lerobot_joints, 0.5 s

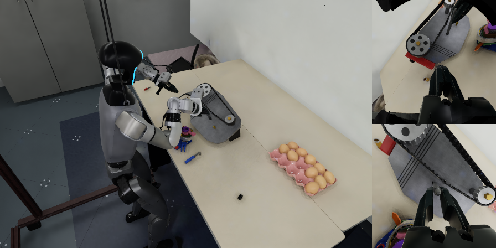R joints -58 -3 27 -15 -53 92 62, 354 3 114, 67 36 -65, 65 -70 29, 11. L joints -22 111 -33 -35 -60 0 0, 278 168 139, 70 -47 -54, -71 -55 -44, 0. Camera -68 -805 863, 28 68 -67, 93 -38 0
{"right_j1.pos": -58.4, "right_j2.pos": -2.7, "right_j3.pos": 27.2, "right_j4.pos": -14.6, "right_j5.pos": -53.5, "right_j6.pos": 92.4, "right_j7.pos": 61.6, "right_grip.pos": 13, "left_j1.pos": -22.4, "left_j2.pos": 110.8, "left_j3.pos": -32.7, "left_j4.pos": -34.9, "left_j5.pos": -60.0, "left_j6.pos": -0.3, "left_j7.pos": 0.2, "left_grip.pos": 0}

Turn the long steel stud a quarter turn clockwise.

{"right_j1.pos": -58.0, "right_j2.pos": -0.8, "right_j3.pos": 26.2, "right_j4.pos": -13.5, "right_j5.pos": -58.2, "right_j6.pos": 92.0, "right_j7.pos": 64.4, "right_grip.pos": 0, "left_j1.pos": -22.4, "left_j2.pos": 110.8, "left_j3.pos": -32.7, "left_j4.pos": -34.9, "left_j5.pos": -60.0, "left_j6.pos": -0.3, "left_j7.pos": 0.2, "left_grip.pos": 0}
